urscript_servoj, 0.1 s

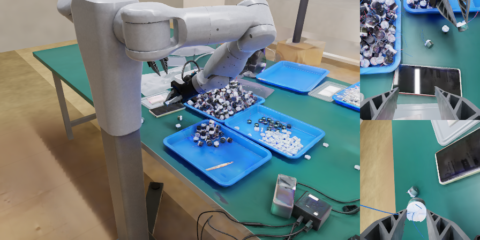R joints 2 -64 -46 -95 104 19 35, 250 57 105, -42 67 -62, 72 -18 -68, 18. L joints -43 -32 81 -103 -58 -13 -43, 335 215 158, 0 -62 -79, -100 0 0, 37. Camera -391 -798 651, 55 66 -51, 77 -63 0
servoj([0.0391, -1.1138, -0.8033, -1.6636, 1.8203, 0.3352, 0.6148]) # right
rq_move(201) # right
servoj([-0.7588, -0.5524, 1.4142, -1.7999, -1.0167, -0.2221, -0.7566]) # left
rq_move(141) # left

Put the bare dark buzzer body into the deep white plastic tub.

servoj([-0.0036, -1.0779, -0.7927, -1.6156, 1.8778, 0.3248, 0.6746]) # right
rq_move(255) # right
servoj([-0.6938, -0.5251, 1.3823, -1.7656, -1.0556, -0.3050, -0.7691]) # left
rq_move(139) # left
